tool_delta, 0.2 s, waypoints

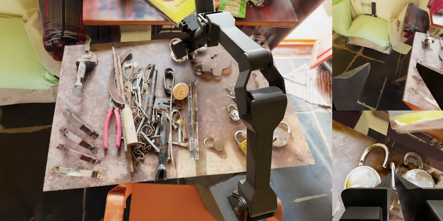R 101 541 483, -21 86 47, 86 -6 50, 4. L -477 288 -26, -32 64 70, 91 0 42, 86. Camera 564, 1 94 34, 100 -1 0

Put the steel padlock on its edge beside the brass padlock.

R500500500500500500496 L500500500500500500500
